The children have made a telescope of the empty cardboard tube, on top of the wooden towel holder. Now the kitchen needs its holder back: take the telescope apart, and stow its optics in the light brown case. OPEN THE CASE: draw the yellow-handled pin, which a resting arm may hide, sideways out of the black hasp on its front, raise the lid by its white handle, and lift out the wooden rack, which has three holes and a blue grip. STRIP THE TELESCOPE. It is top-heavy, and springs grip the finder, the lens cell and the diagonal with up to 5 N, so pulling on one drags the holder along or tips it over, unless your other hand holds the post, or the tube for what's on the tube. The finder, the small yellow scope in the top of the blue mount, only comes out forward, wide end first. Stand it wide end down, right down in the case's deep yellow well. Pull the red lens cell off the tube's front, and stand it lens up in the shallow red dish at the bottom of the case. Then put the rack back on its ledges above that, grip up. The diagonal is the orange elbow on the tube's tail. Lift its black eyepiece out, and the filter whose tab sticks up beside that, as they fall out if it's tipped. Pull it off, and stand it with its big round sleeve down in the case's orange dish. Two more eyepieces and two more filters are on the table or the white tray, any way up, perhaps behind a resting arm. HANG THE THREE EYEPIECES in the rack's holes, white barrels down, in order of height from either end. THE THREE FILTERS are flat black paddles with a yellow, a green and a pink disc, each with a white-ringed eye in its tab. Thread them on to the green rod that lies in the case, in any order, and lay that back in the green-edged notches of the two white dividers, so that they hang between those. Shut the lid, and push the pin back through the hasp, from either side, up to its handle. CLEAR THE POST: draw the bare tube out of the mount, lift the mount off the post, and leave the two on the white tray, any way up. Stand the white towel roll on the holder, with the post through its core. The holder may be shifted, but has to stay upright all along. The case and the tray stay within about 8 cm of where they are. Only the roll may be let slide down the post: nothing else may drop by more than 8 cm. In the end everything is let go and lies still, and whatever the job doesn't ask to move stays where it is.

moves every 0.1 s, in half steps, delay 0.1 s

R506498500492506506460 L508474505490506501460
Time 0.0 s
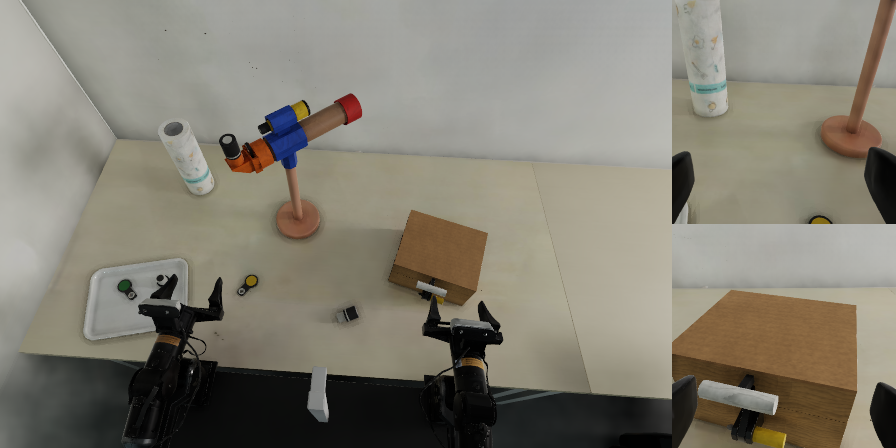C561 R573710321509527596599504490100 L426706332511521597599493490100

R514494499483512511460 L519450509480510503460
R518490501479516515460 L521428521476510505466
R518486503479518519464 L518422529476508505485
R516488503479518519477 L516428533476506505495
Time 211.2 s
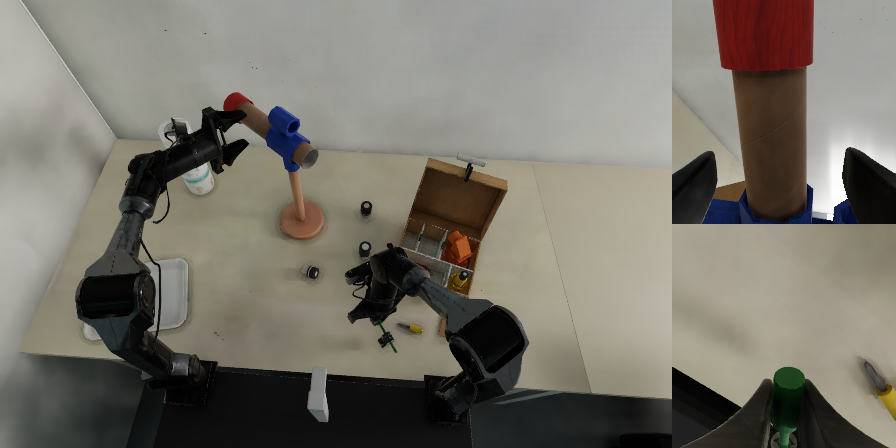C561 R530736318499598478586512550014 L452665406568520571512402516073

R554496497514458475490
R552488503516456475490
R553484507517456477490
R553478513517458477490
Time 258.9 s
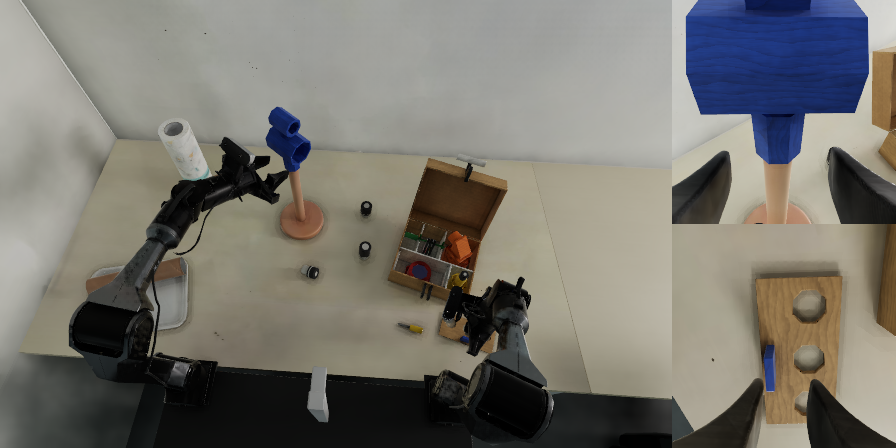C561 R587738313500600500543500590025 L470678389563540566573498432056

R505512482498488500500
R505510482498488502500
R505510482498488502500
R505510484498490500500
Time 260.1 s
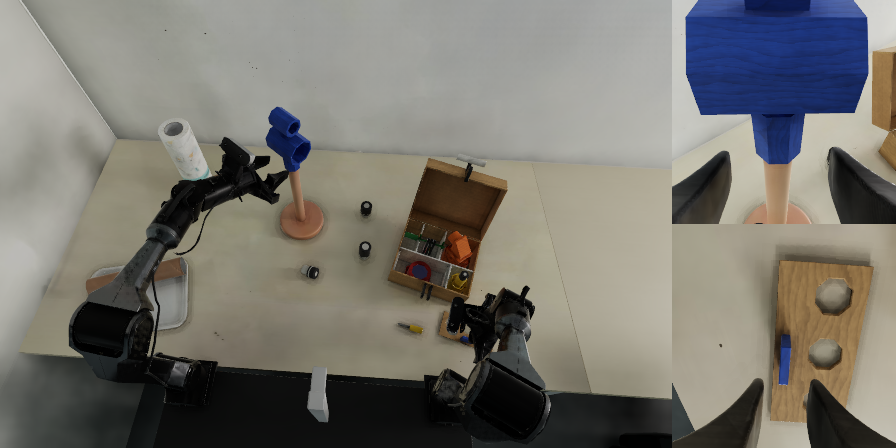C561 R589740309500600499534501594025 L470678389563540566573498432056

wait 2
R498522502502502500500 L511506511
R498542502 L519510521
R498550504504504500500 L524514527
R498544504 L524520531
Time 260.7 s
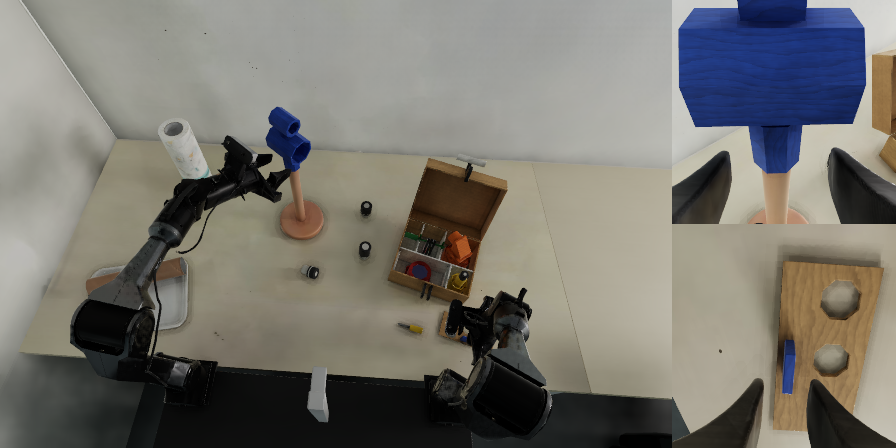C561 R589744309500600500534500594025 L472677390563539567573499431056

R498534504 L522522529498498500500
R498526504 L520520525
R496522502 L515518521
R496518502 L511516517
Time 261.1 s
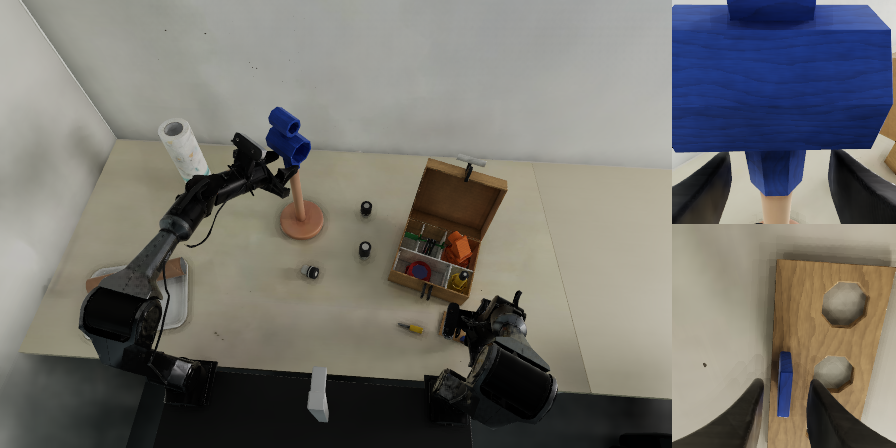C561 R589749309501600502535498594025 L475679394563539567573499432056

R496512500 L511516517
R496508500 L511516517
R496506500 L513516517
R496506500 L511514513500498502500
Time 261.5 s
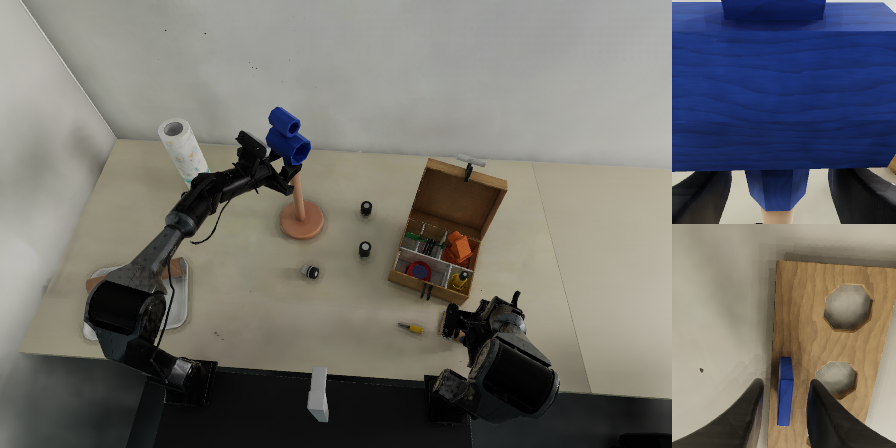C561 R589750309501600502534498594025 L477680396563539567573499432056

R496504500498502504491 L507514510
R496504500498502504491 L502512508
R498502500 L502512506
L502512504
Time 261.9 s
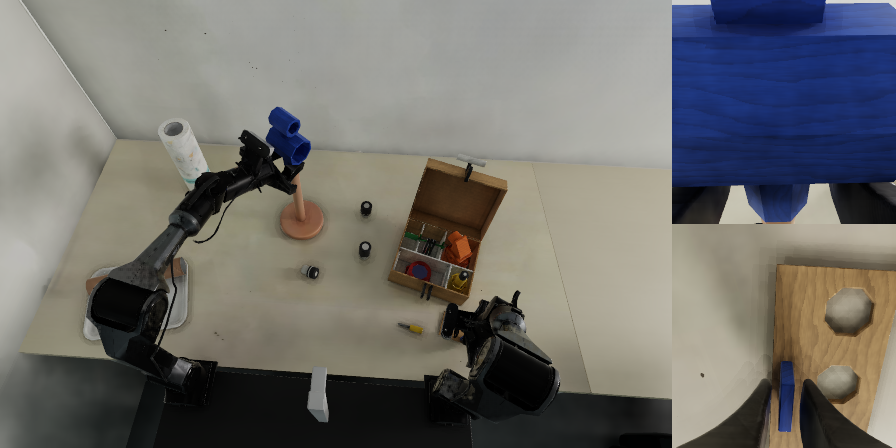C561 R588751309500600501536499593017 L478680397562539568574500433056

L502512504
L500510504
L500506502498500500490
L500502502498500500490
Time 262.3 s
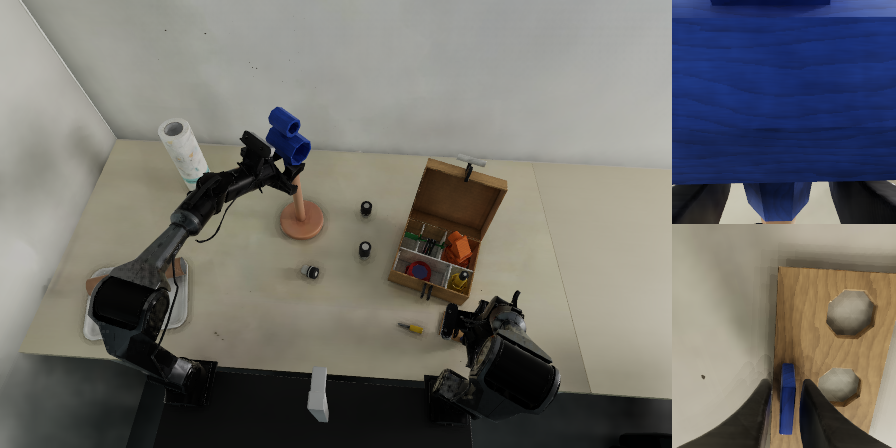C561 R588751309499600501535499594016 L478682398562540568574499433054

L500500500500500500495
hold
hold
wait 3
R498500500500500500484
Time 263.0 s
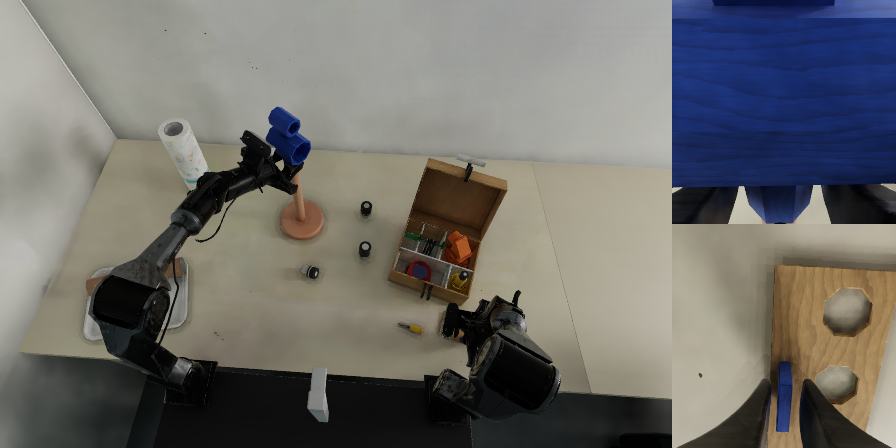C561 R589751309499600501535499594016 L478682398562539568574499433047

R498500500500500500484
R498502500500500500494
R498500500500500500494
R500500500500500500494
L500500500500500500460
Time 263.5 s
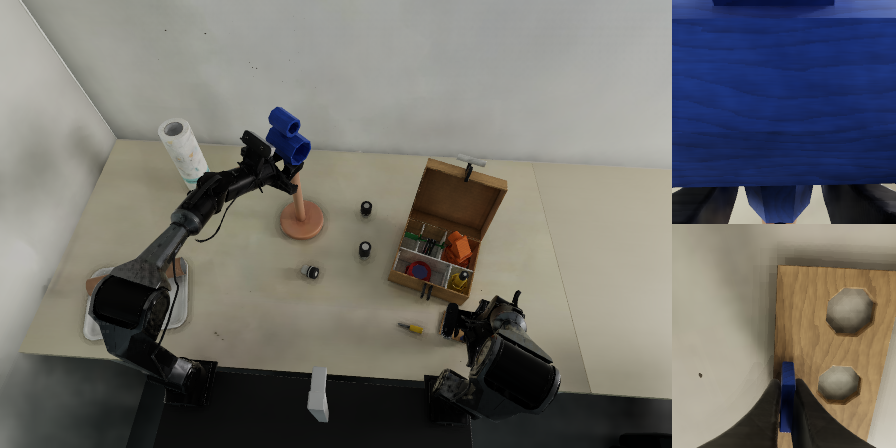C561 R589751309499600501535499594006 L478682398562539568574499433047

L500500500500500500460
L500500500500500500465
L500500500500500500465
L500500500500500500465
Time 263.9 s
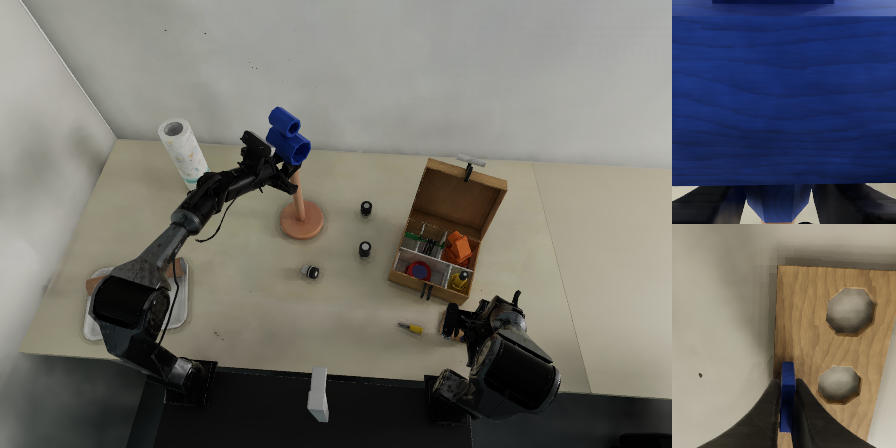C561 R589751309499600501535499594006 L478682398562540568574499433036

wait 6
R500476498
R500450498
R495416510504502500494 L498480500
R491396521508504500494 L498458500
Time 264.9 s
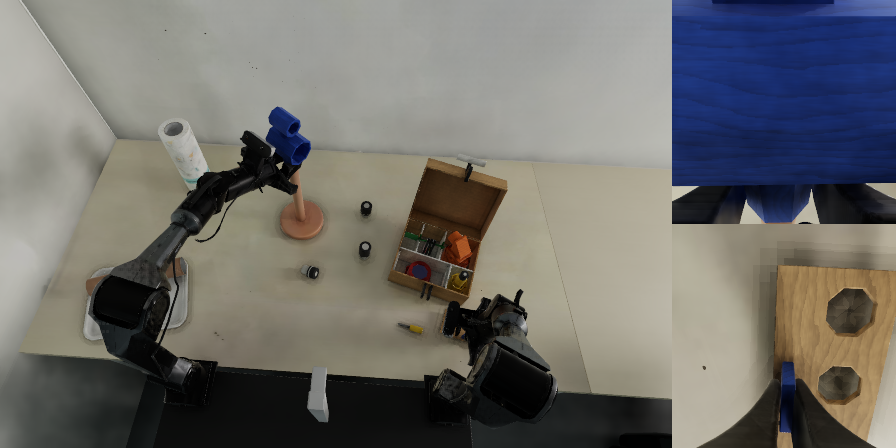C561 R589746310500600502535498594006 L478682398562540568574499433036

R484398527510502499494 L500446500
R478410529510500501494 L500436498
R474420530510498501494 L500436496
R467422550514492493494 L498422496
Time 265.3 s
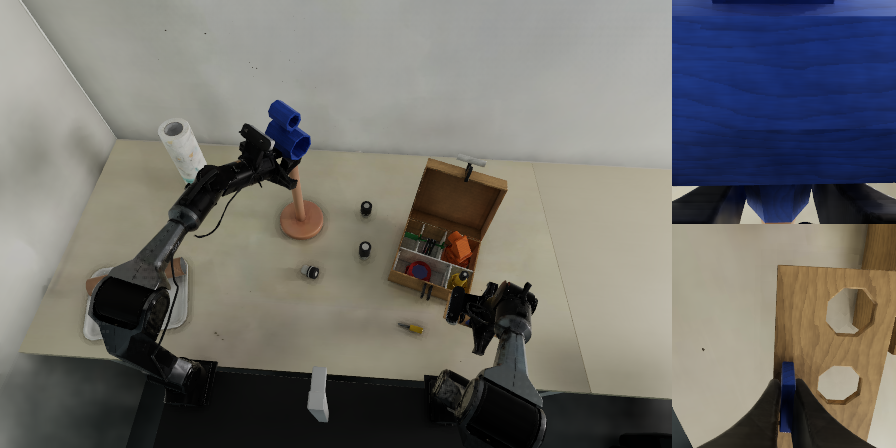C561 R587731315500600508535492593006 L478677398562542567574499433036

R460422573515486485494 L498408496
R457434575515486483494 L492412497
R458446569515488483494 L484424497502498502490
R460458561513490483494 L480438495
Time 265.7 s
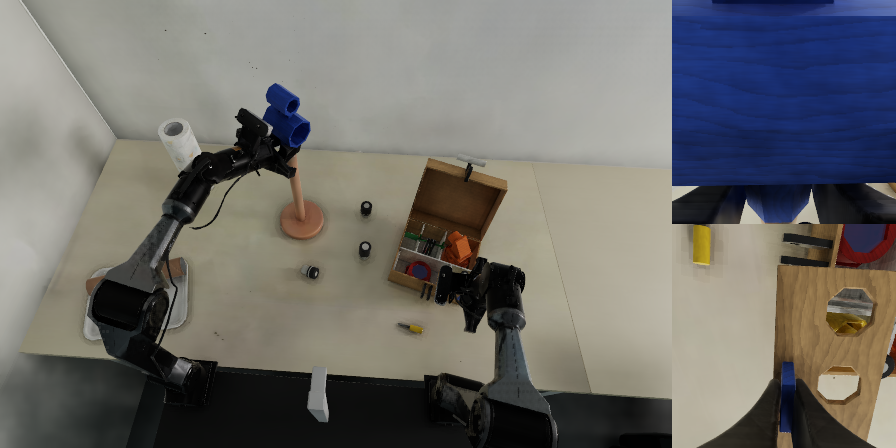C561 R579719327505598517526482595006 L479667398562541567573499432036

R456472559509496487494 L458462499501494510490
R452482559507502492494 L438482500501492516490
R449488557506504494494 L430494502503492520490
R457502551502510496494 L424508501503492522490
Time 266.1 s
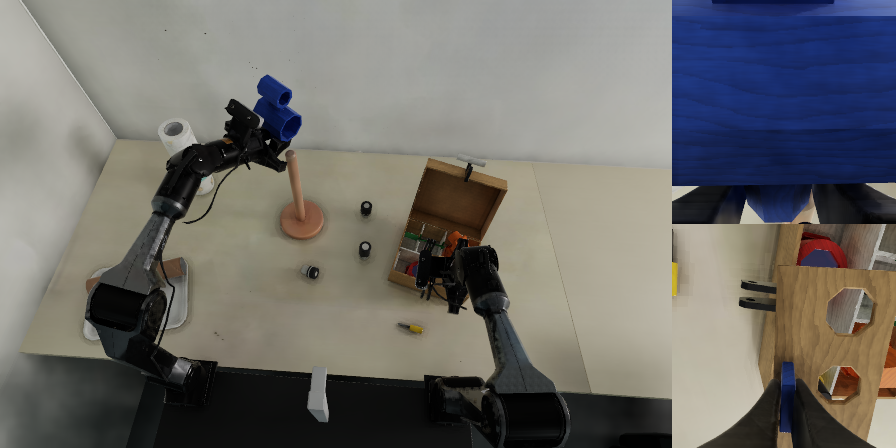C561 R571715337510597522522477595006 L472663399558546568575503434036

R465512542498514496494 L424520499501492524490
R468520538496516498494 L420532497500492526490
R478516529498512498494 L438528496499494522490
R483516523498510498494 L439532494499496522490
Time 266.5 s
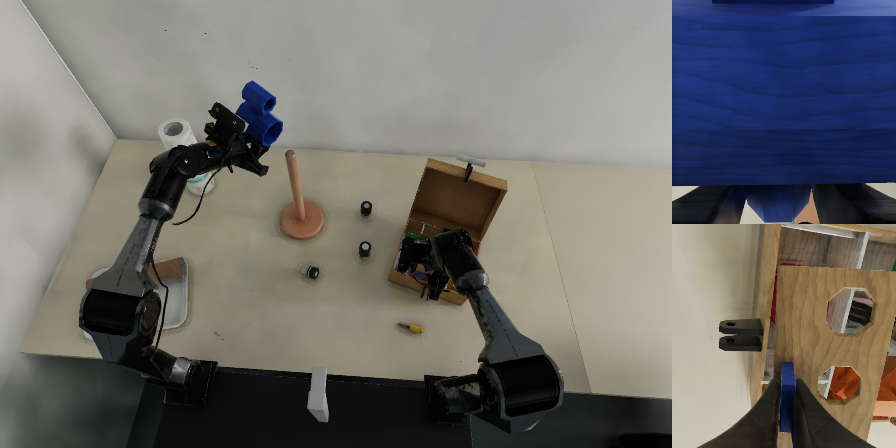C561 R564718343512598518528479594006 L460668399548553570577512437036

R485520521498510498494 L437538492497496524490
R485524521500510498494 L433546492498496528490
R489518519502508498494 L443536493497496522490
R493516516502506498494 L441534492497496522490
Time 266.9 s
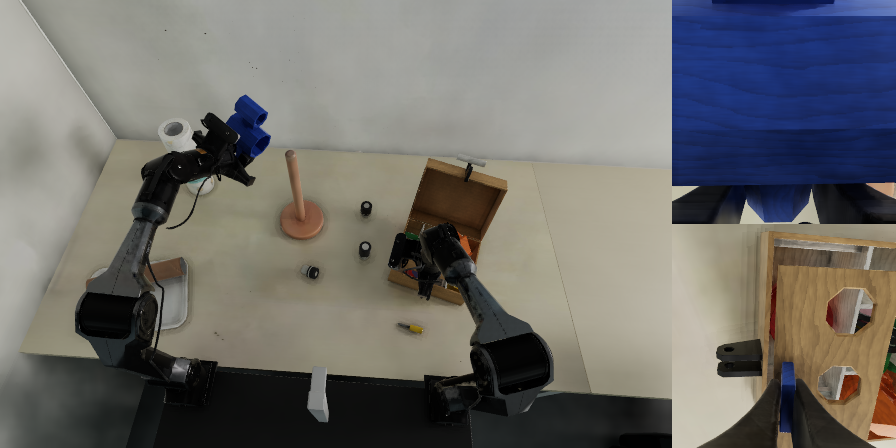C561 R561723345513598514533482593006 L451677398540561568576521438036

R497518514 L435534490497496522490
R499520512 L429540486496496526490
R501516510 L441532490497498522490
R502510504 L441532486495498522490
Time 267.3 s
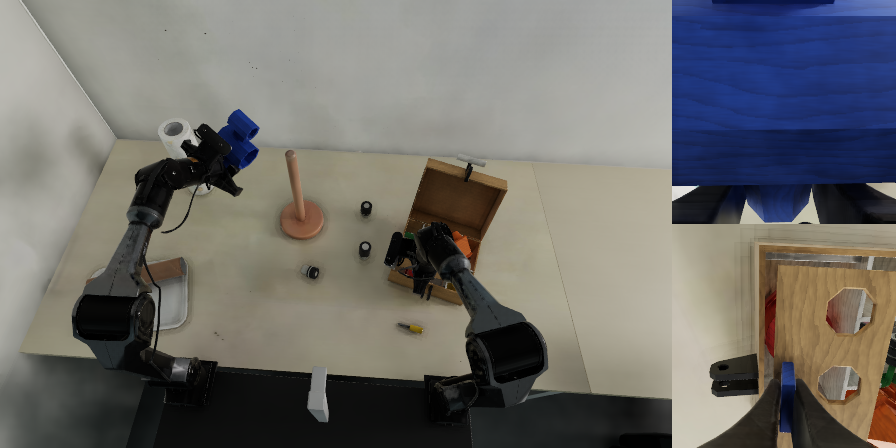C561 R560726347514598514535482592006 L441685396531568566573527438036

R504506502 L437532482495498524490
R504502502 L429538478494498526490
R504500500 L445526483495500520490
R504500500 L445526481493500520490
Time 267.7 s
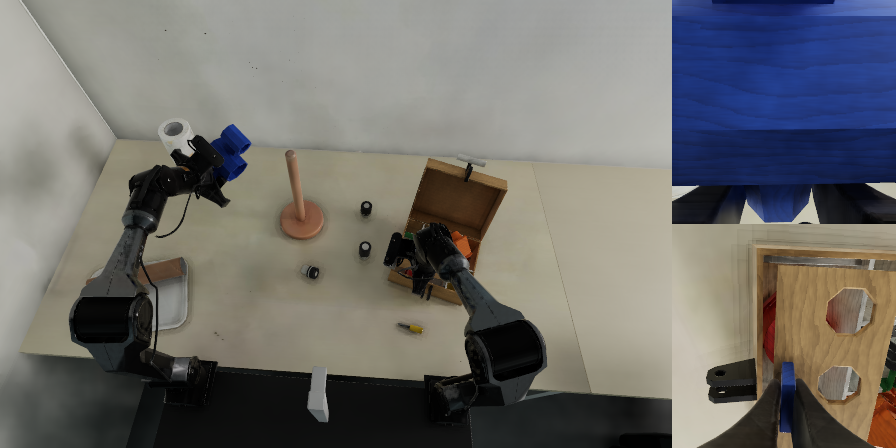C561 R559727348514598514535482592006 L431692393522575563570533437036

R504500500 L440530476491500523490
R504500500 L432540470490500527490
L446528475493500520490
L446526473491502521490
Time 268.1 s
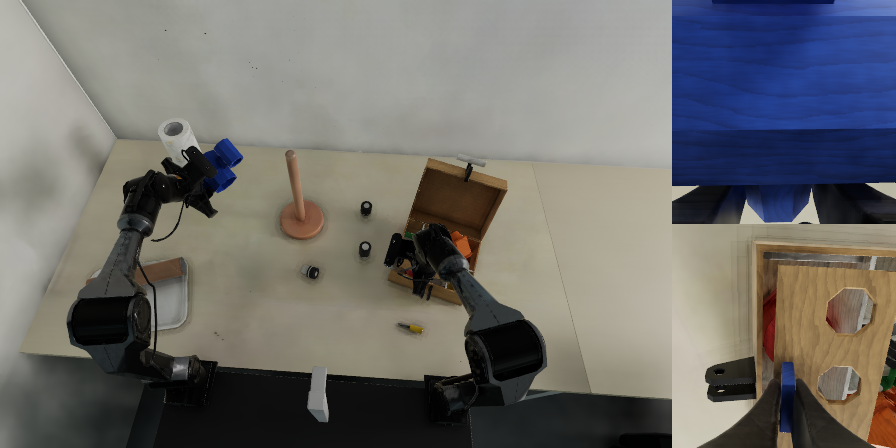C561 R560728347515598514535482592006 L422699389513580558565537434036

L442526470491502521490
L432534464488502525490
L448526471489500519490
L448524467489502519490
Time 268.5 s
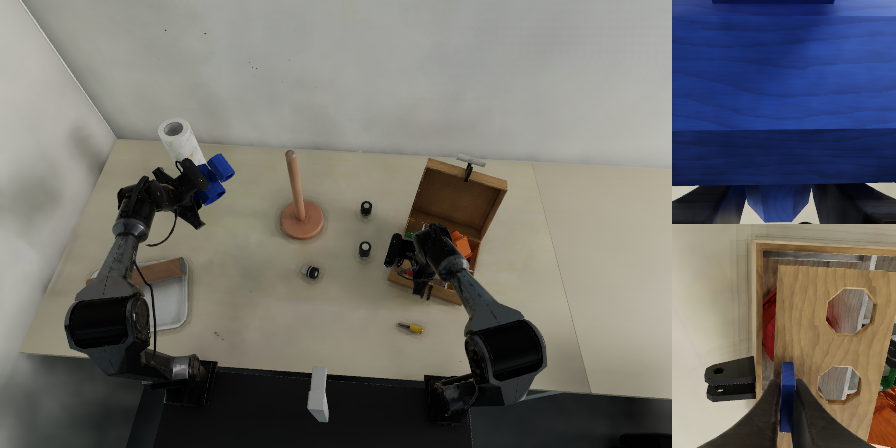C561 R560728347515598514535482592006 L414705384504585553560540431036

L444528461487502521490
L435534452483504523490
L450524463487502519490
L451522461487504517490
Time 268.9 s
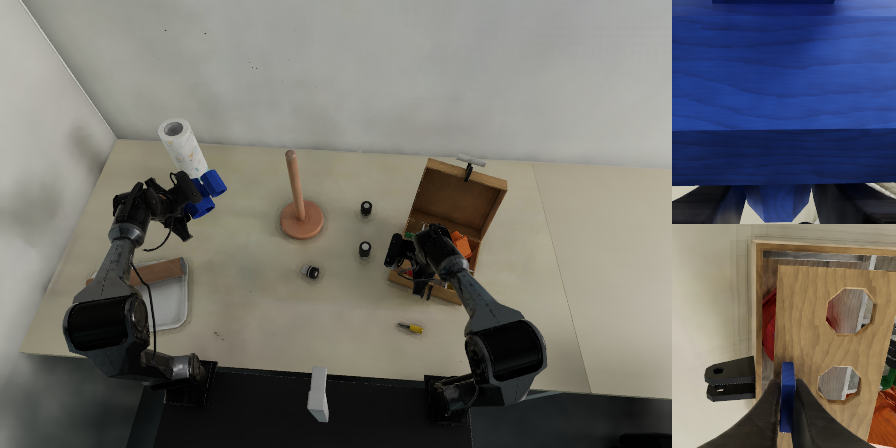C561 R560727347515598514535481592006 L405711378496589546554540426036

L447524455485504519490
L441530446481504521490
L453522457485504517490
L453522453485504517490
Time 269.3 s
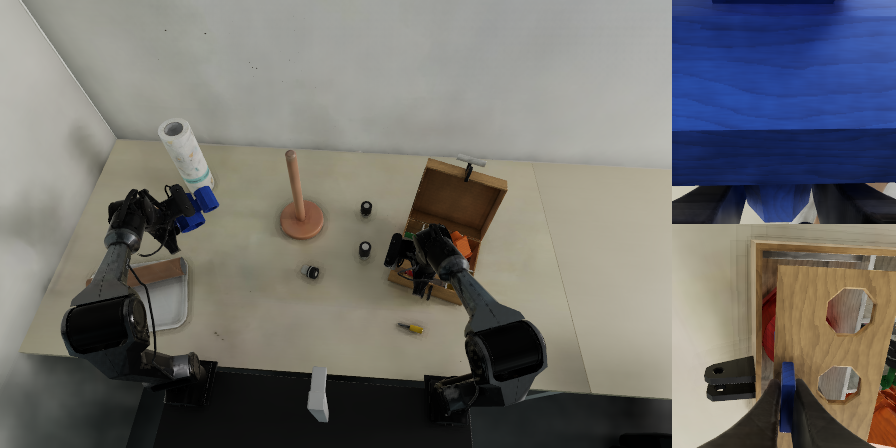C561 R560727347515598514535481592006 L398716371489592538549538422036

L451522447483506517490
L442528437479506521490
L455518453485504517490
L457518449483506515490
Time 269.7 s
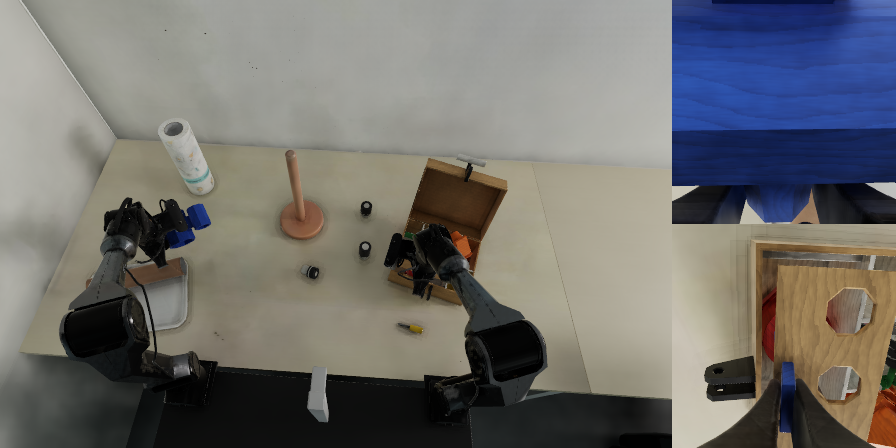C561 R560727347515598514535481592006 L390721363482594529543534416036

L454520443481506515490
L448524431477508517490
L461518446481506515490
L462516444479508513490
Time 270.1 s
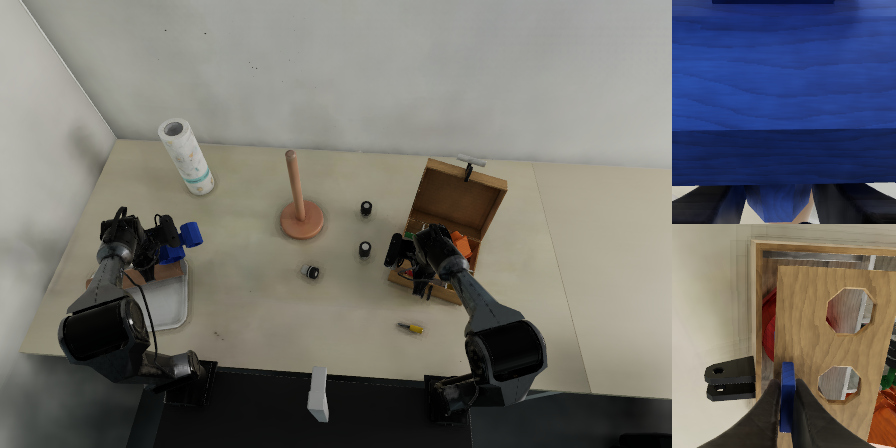C561 R560727347515598514535481592006 L384725354476595520537529412036

L460516436477508513490
L455520423473510516490
L466514442481508511490
L468512440479508511490
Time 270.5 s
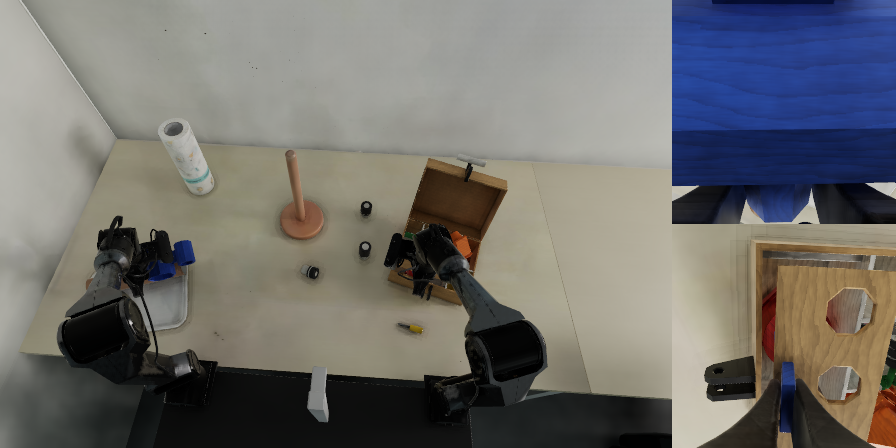C561 R560727347515598514535481592006 L378729345470595511531521407036

L466512432475510512490
L461516420471512514490
L451528425473514514490
L444536437475514512490
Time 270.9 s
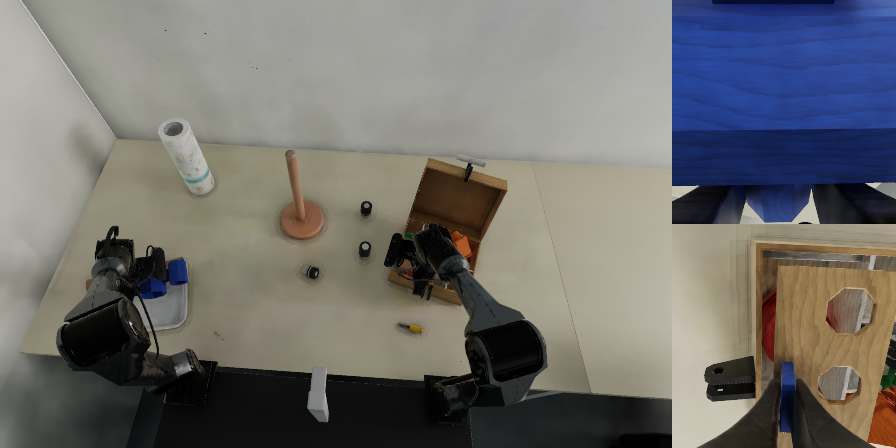C561 R560727347515598514535481592006 L373732334466594501525510404036

L443538453481516511490
L456530473487514509490
L473534486492510504490
L484538493494506502490
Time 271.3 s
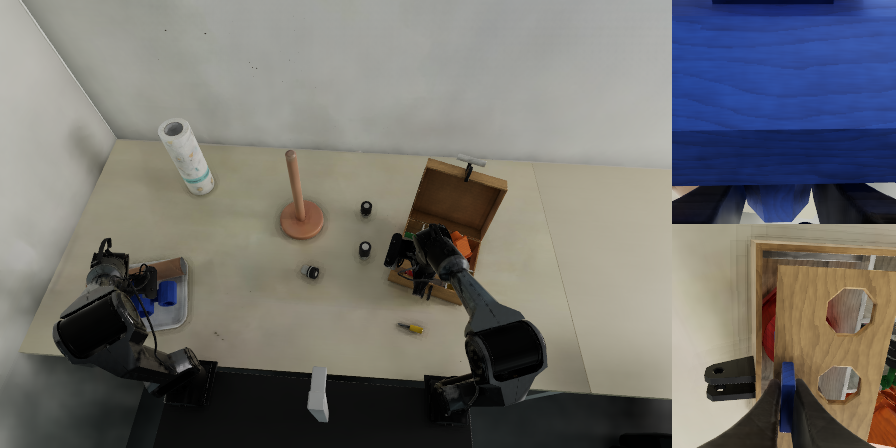C561 R560727347515598514535481592006 L366738327461592494519502402036

L490540497
L492534497
L492528497
L492522495
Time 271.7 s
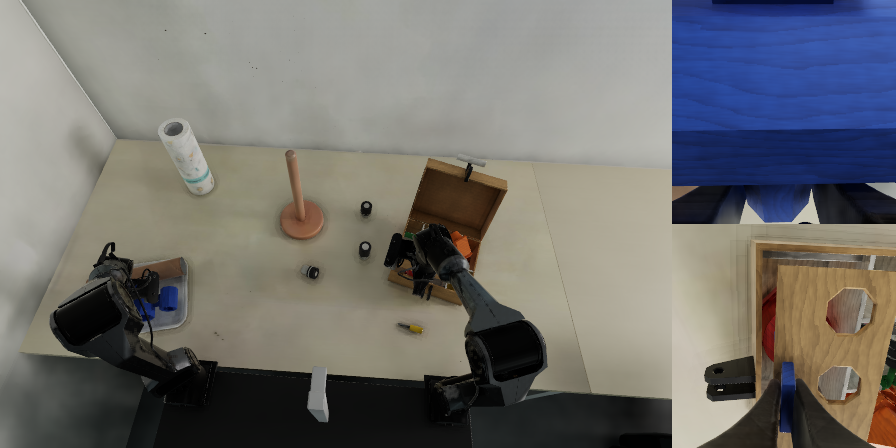C561 R560727347515598514535481592006 L365743327461592494516500401036

L494520494
L496520496
L498520496
L498520496
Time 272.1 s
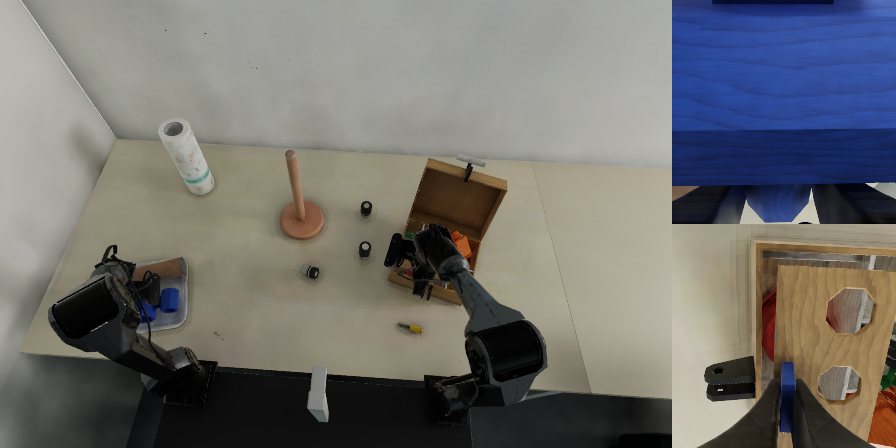C561 R560727347515598514535481592006 L365746327460592494516500401036

L498514496
L498510496
L498506496
L498504496
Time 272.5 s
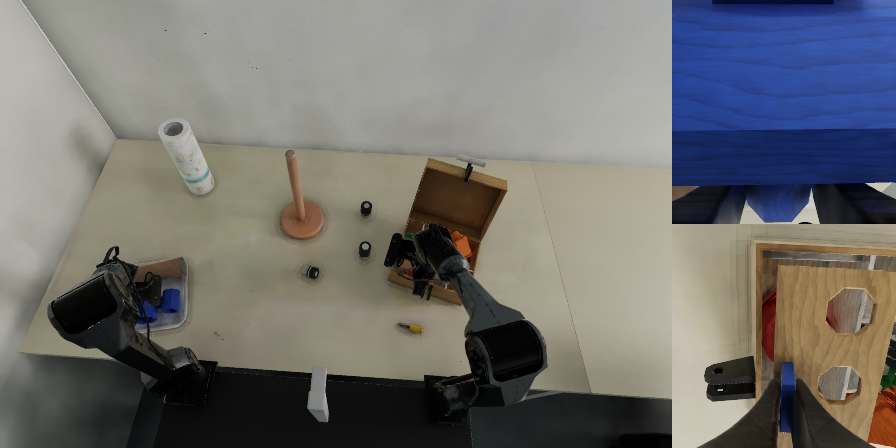C561 R560727347515598514535481592006 L365748327460592494516501401036

L498504494
L498504494
L498504496
hold
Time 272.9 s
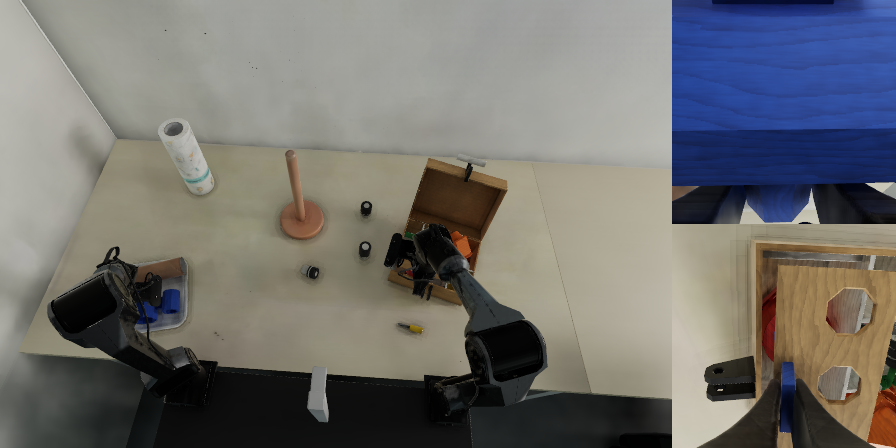C561 R560727347515598514535481592006 L364748327460592494516500401036

hold
hold
hold
R500510500 L500500500500500500514
R500522500 L500500500500500500513
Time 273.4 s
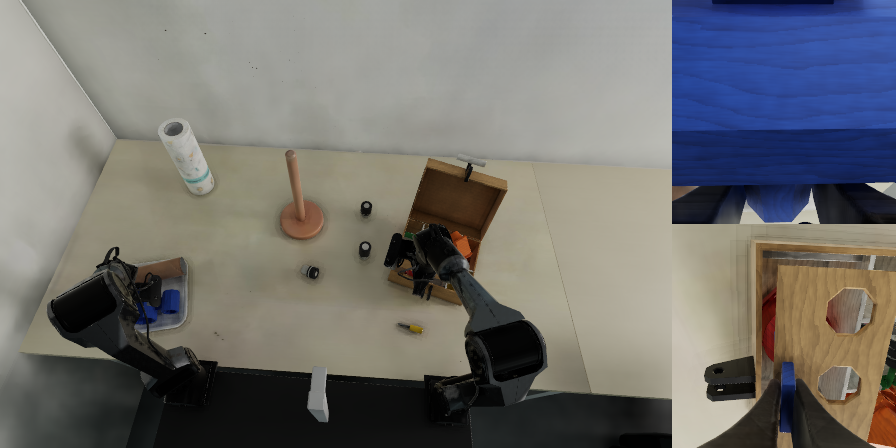C561 R560728347515598514535481592006 L364748326460591494516500401037

R498530500500498502494 L500500500500500500510
R500534500
R500526500 L512472501
R500516500 L524446505
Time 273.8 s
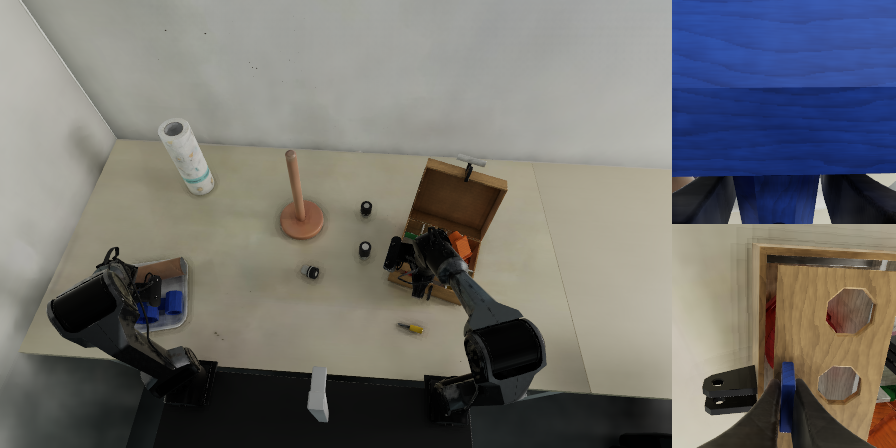C561 R560731347514598516534481592006 L364748326460591494516500401048

R500508500 L522450503
R502506500 L527444514504496498500
R502506500 L530436526510492495500
R500506500 L534430534514490495500
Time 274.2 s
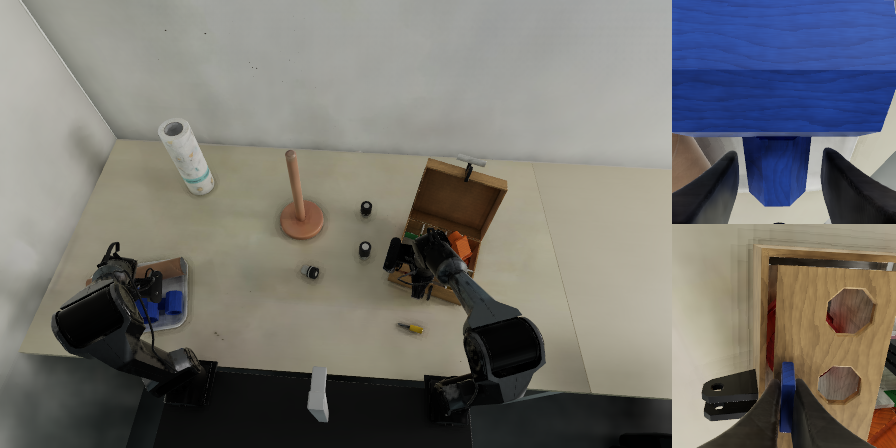C561 R560732347513598515534481592006 L368741327461592495517502402048

R496504498 L539438548519488491540
R494504496498500502494 L544448557525486486540
R494502496 L540458556525486486537
R490504495 L538470566529486484517
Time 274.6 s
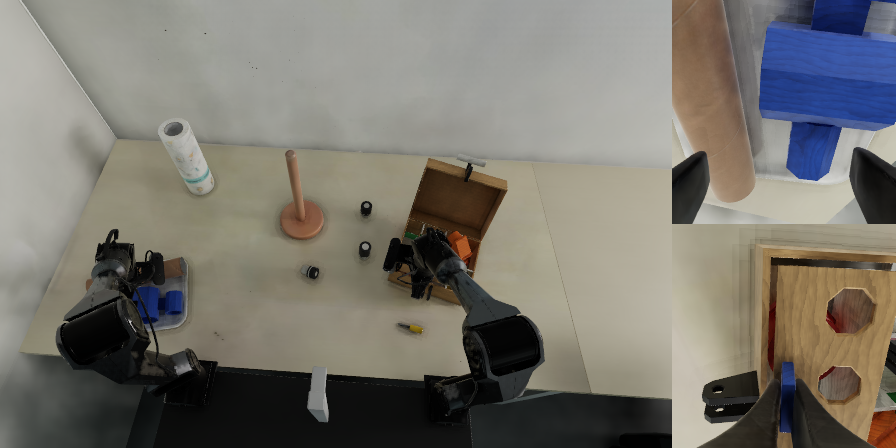C561 R560732347514598515534481592006 L373732335465594502525512404088

R486504493 L537480576533484484506
R488504493 L528484564529486488500
R492506497494502506494 L525492573533484488500
R496506496491502509494 L521496583537482488500
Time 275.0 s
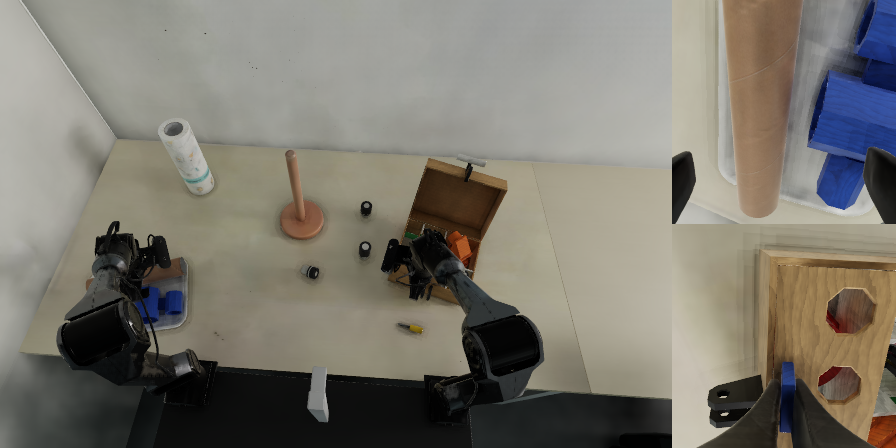C561 R558733347513598515534482592006 L378730344471595513534523409099

R496506496493500508494 L516496569529486490500
R494504498491500509494 L515492575533482490500
R494504498491500511494 L515490583537478490500
R494504498487500513494 L516486593543474487500
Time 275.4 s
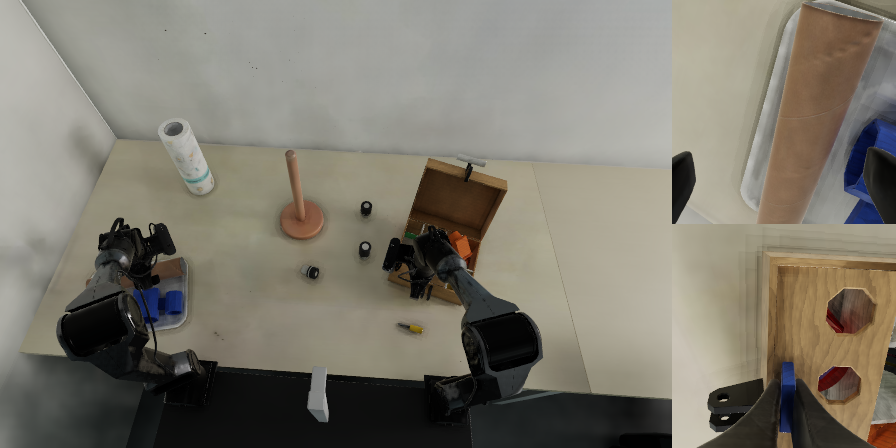C561 R559734347510599512535486593006 L380731354474593525544535417099

R494504498487500515494 L516484597545472485500
R494504498487498515494 L516480595545472483500
R494504498487498513494 L516478595545472481500
R494504498489498511494 L516476593545472481500
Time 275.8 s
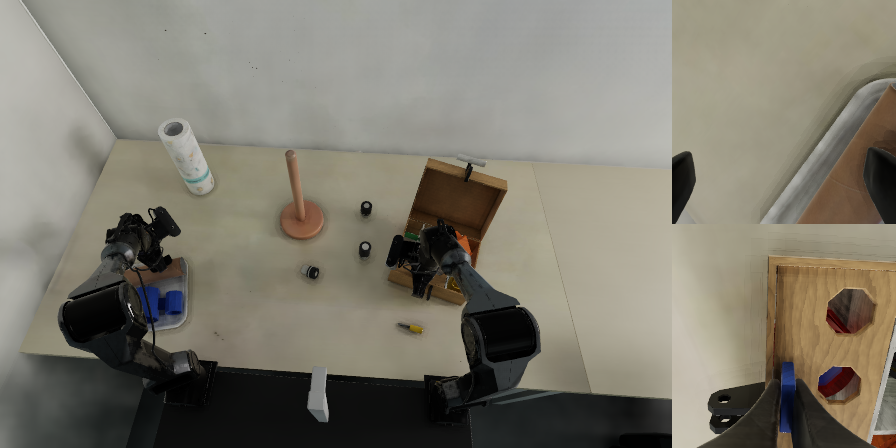C561 R559735347504600506535493593006 L382731367476588541558547434099

R496504498489500511494 L516474591545472479500
R498504500493500508494 L517472587545472477500
R498502502494500506494 L519468585545474475500
L521466585544474473500
